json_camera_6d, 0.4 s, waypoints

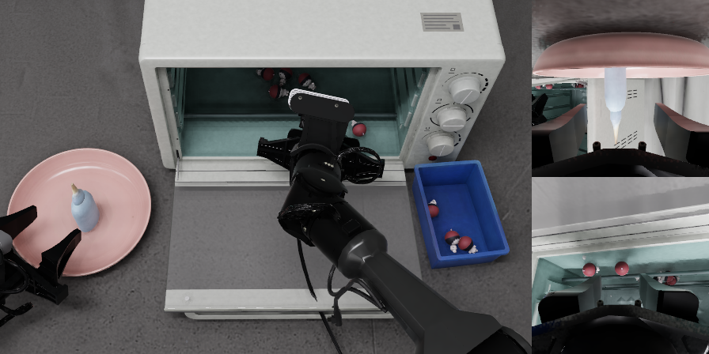R 81 -51 957, 15 -36 92, -98 -18 9, 43. L -281 67 899, 49 -56 67, -86 -46 24, 65. Camera 894, 1 -48 -87
{"right": {"position": [0.081, -0.051, 0.957], "rotation": [-0.140, 0.916, 0.376, -0.979, -0.185, 0.086], "gripper": 0.043}, "left": {"position": [-0.281, 0.067, 0.899], "rotation": [-0.177, 0.689, 0.703, -0.855, -0.461, 0.237], "gripper": 0.065}}

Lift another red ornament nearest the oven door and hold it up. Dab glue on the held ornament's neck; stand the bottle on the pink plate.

{"right": {"position": [0.087, -0.075, 1.000], "rotation": [-0.141, 0.917, 0.373, -0.979, -0.184, 0.082], "gripper": 0.043}, "left": {"position": [-0.247, 0.032, 0.932], "rotation": [-0.177, 0.670, 0.721, -0.845, -0.479, 0.237], "gripper": 0.066}}
